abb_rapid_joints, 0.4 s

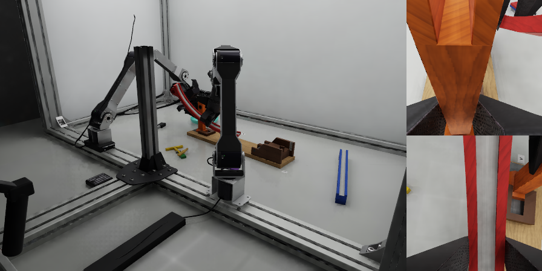R joints 40 118 84 -29 -10 -55, 352 44 93, 21 43 -88, 96 8 27, 28. L joints -3 132 96 -55 51 92, 418 138 79, -5 -77 -63, -100 7 0, 20. Camera -594 -693 500, 72 59 -36, 63 -78 0
T_ROB_R: MoveAbsJ [39.5,117.6,83.9,-29.4,-10.4,-55.0], vmax, fine, tool0;
T_ROB_R: g_MoveTo 27.6;
T_ROB_L: MoveAbsJ [-2.7,132.0,96.2,-55.4,50.8,92.2], vmax, fine, tool0;
T_ROB_L: g_MoveTo 20.0;

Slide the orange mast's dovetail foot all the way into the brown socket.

T_ROB_R: g_MoveTo 0.0;
T_ROB_L: MoveAbsJ [-4.3,131.6,95.3,-53.0,51.1,89.8], vmax, fine, tool0;
T_ROB_L: g_MoveTo 0.0;
